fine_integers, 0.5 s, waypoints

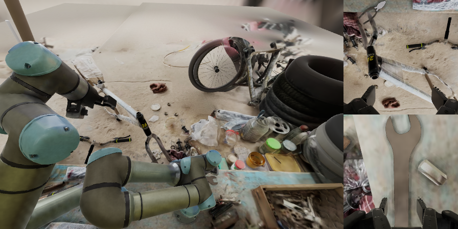R 173 -257 174, 3 10 -99, -98 20 0, 50. L 293 222 681, 45 0 -89, 2 100 1, 87. Camera -106 -68 1088, 67 -1 -74, 1 -100 3
17315,-25665,17422,-19294,23666,982,5041,29265,22183,68117,284,26790,85,8720

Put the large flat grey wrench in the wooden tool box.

17437,-25545,16246,-19259,23660,955,4641,29265,22203,68111,305,26795,103,8722
